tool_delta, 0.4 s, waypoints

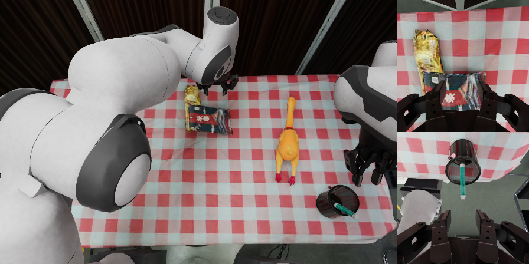R 414 663 153, 6 76 -64, 100 0 9, 38. L 48 780 482, 0 100 0, 100 0 -2, 48. Camera 899, -1 92 39, 100 1 0

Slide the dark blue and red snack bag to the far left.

R500500500500500500501 L524497557500499492499
